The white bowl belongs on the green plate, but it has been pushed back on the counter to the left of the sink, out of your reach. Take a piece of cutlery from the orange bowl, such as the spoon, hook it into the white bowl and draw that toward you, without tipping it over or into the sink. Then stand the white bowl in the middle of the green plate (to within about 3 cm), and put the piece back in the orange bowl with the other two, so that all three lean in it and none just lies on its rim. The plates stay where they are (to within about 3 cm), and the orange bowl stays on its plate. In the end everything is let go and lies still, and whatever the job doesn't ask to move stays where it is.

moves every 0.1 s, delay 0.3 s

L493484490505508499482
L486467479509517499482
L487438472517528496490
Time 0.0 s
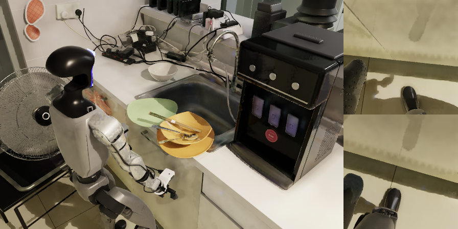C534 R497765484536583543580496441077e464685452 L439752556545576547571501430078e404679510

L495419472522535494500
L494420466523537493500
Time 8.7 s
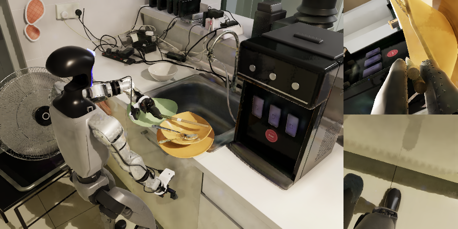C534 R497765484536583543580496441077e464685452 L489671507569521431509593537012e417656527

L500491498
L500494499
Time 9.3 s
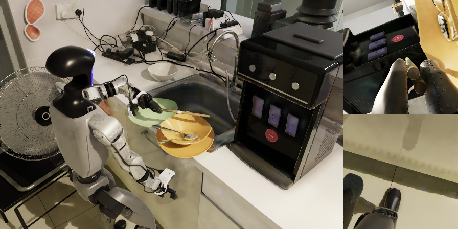C534 R497765484536583543580496441077e464685452 L489665507574517434507594532012e414659527

L500498499
hold
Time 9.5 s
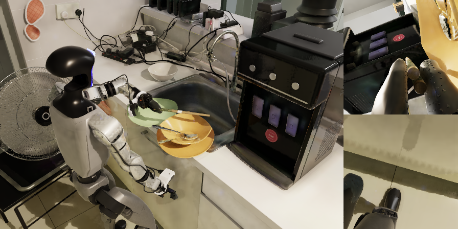C534 R497765484536583543580496441077e464685452 L489665507574516434508595531012e414659527

hold
hold
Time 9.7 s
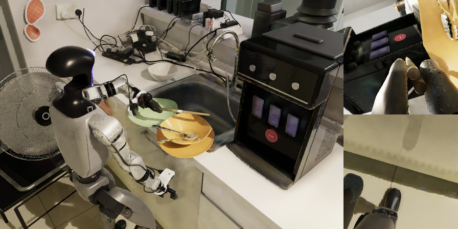C534 R497765484536583543580496441077e464685452 L489664507574515434508595531012e414659527

hold
L499494506494494504490
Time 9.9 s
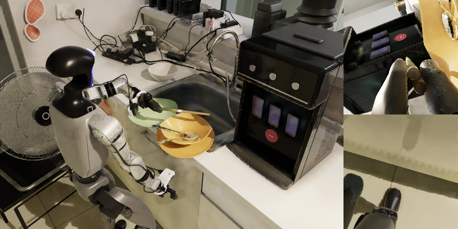C534 R497765484536583543580496441077e464685452 L489664507574515434508595531012e413659527

L499486512487488507490
L499476519479482510490
L500468522476478510490
L499465524473477511490
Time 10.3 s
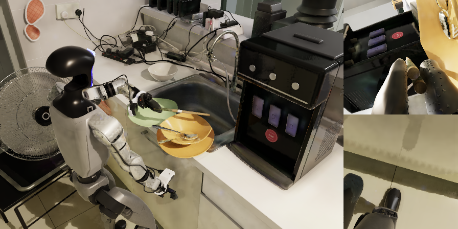C534 R497765484536583543580496441077e464685452 L489664509577516439501597526012e412661527

L498468525473476512490
L495469530472476509490
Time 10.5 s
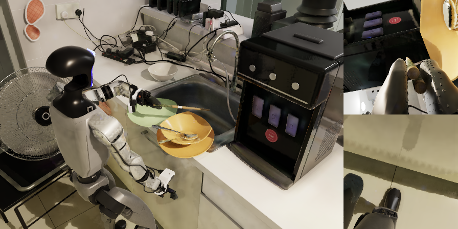C534 R497765484536583543580496441077e464685452 L489659513584513448492599512012e409664525

L492475534472475508490
L489481539472475506490
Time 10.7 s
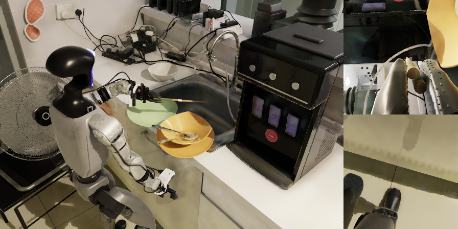C534 R497765484536583543580496441077e464685452 L489654518590512459485599494012e407667524

L487483541472474504490
L486486543473473504490
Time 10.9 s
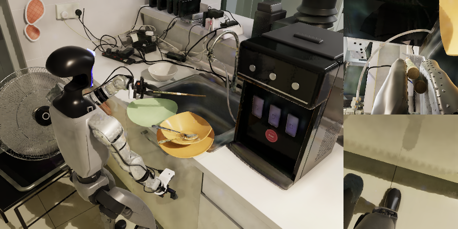C534 R497765484536583543580496441077e464685452 L487649524595510471482595475012e406669523

L485487543473473504490
L485489545473472504490
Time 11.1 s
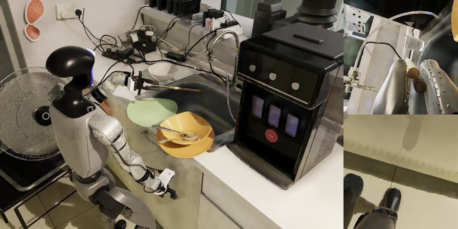C534 R497765484536583543580496441077e464685452 L485646531598509484485589457012e406670521

L485489545473472504490
L481490546474472502490
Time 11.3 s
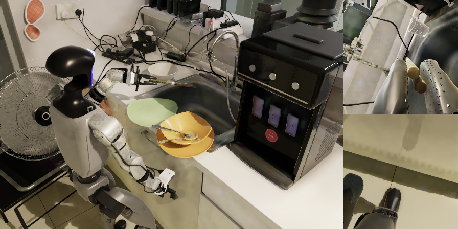C534 R497765484536583543580496441077e464685452 L483643537600509497491579440012e407670521

L477492549474471500490
L472495549474470496490
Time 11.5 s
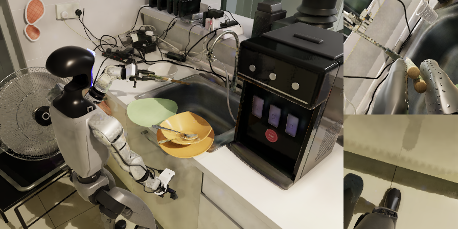C534 R497765484536583543580496441077e464685452 L481641544599512511500568427012e410668522

L470496548475470493490
L468497548476469492490
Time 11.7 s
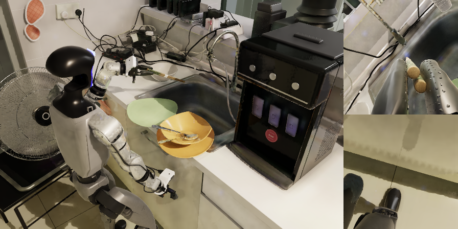C534 R497765484536583543580496441077e464685452 L477638552596515524512555418012e412665523

L467497549477469491490
L466498548477469491490
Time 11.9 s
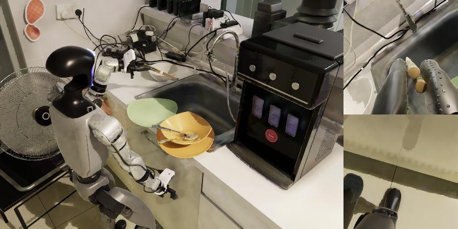C534 R497765484536583543580496441077e464685452 L474637558593515534524545414012e414664524

L465499547477469492490
L470499540480473494490
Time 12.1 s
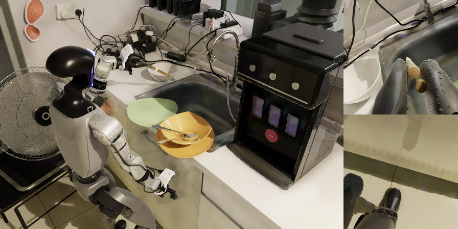C534 R497765484536583543580496441077e464685452 L467636568585516551546526415012e416660525

L473501535483477496490
L483502522491486499490
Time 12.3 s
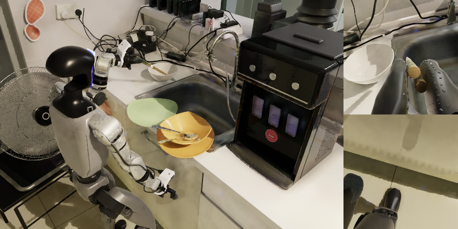C534 R497765484536583543580496441077e464685452 L462635575576519562561511422012e419656526

L491502511497492501490
L495500504501496503490
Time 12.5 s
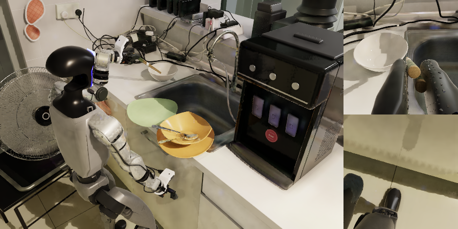C534 R497765484536583543580496441077e464685452 L458634580570522568569501428012e420653527

L497498502502497503490
L498497501502498503490
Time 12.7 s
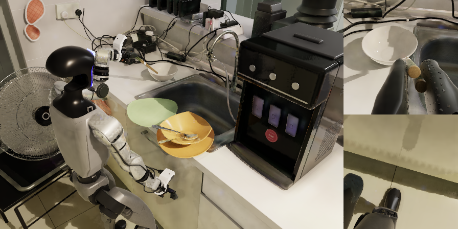C534 R497765484536583543580496441077e464685452 L455636584565526571575494434012e421651527

L499497501503498503490
L500498500502499503490
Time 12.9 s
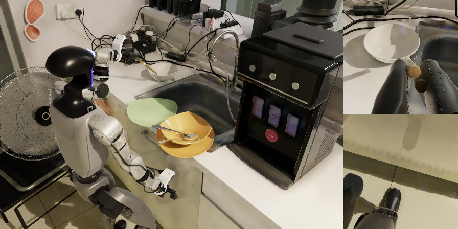C534 R497765484536583543580496441077e464685452 L455636584565526571575494434012e421651527

L500498501
hold
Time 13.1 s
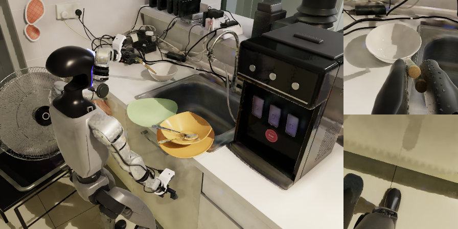C534 R497765484536583543580496441077e464685452 L455636584564526572576495435012e421651527

hold
hold
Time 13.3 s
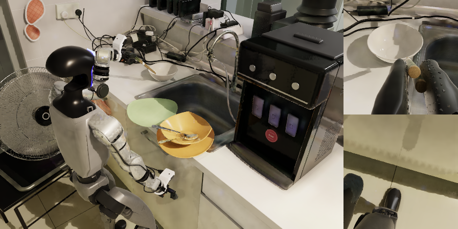C534 R497765484536583543580496441077e464685452 L455635584563527573576497435012e421650527

hold
L503495515500498500490
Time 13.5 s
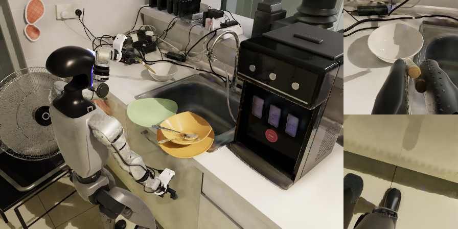C534 R497765484536583543580496441077e464685452 L455635584563527573576497435012e421650527

L506492529499496501490
L512499542497496502490
L516512546494496503490
